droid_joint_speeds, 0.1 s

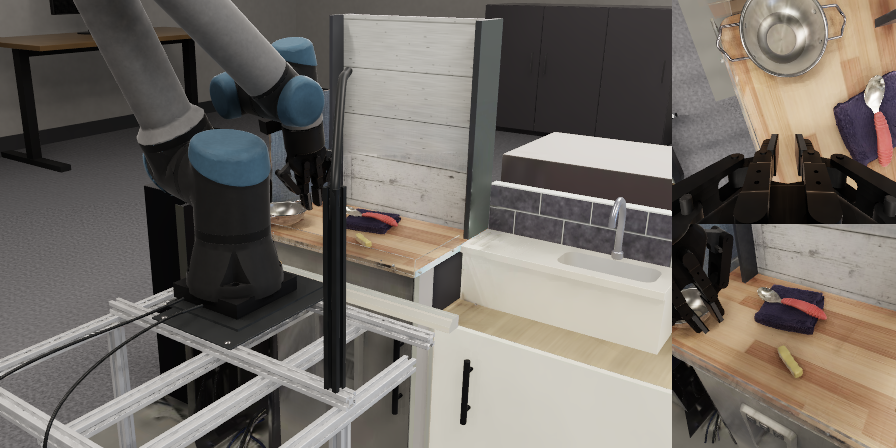R joints -197 -114 158 -146 -84 -90, 291 78 84, 22 4 -97, 94 -29 20, 17. Camera -753 -760 482, 76 57 -32, 60 -80 0

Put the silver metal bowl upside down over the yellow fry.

[0.28, 0.00, 0.03, -0.11, -0.07, 0.19, 0.80]
